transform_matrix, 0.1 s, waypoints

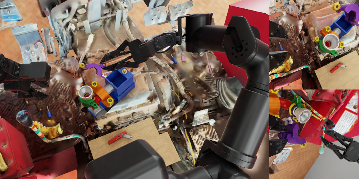R 500 -83 367, 20 89 -41, 82 8 57, 16. L 484 147 359, 7 -27 -96, -90 40 -18, 28. Camera 7 4 1167, 41 -16 -90, -38 -93 0
right matrix: -0.540 0.818 0.197 0.500 0.447 0.081 0.891 -0.083 0.713 0.569 -0.410 0.367; gripper: 0.016
left matrix: -0.433 -0.898 0.071 0.484 -0.875 0.400 -0.274 0.147 0.218 -0.181 -0.959 0.359; gripper: 0.028

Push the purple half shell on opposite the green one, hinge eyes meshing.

right matrix: -0.348 0.931 0.106 0.495 0.454 0.069 0.888 -0.073 0.820 0.357 -0.447 0.332; gripper: 0.000
left matrix: -0.432 -0.899 0.069 0.484 -0.876 0.399 -0.272 0.147 0.217 -0.177 -0.960 0.359
